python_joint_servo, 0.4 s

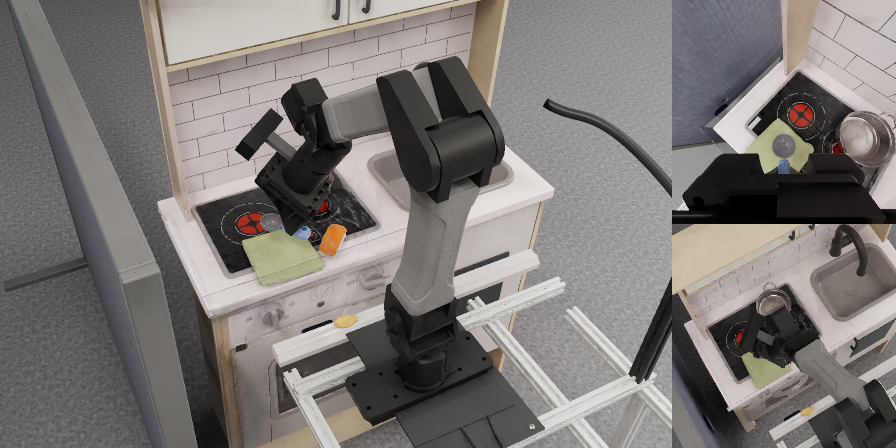R joints 3 86 49 -27 -20 -33, 305 49 65, 40 36 -84, 65 -76 -1, 14. Camera -495 382 847, 66 -34 -67, -45 -90 1
arm.servo_j([0.048, 1.505, 0.857, -0.468, -0.341, -0.581])
arm.gripper.move(0.014)

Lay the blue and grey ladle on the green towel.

arm.servo_j([0.075, 1.518, 0.773, -0.328, -0.329, -0.537])
arm.gripper.move(0.000)
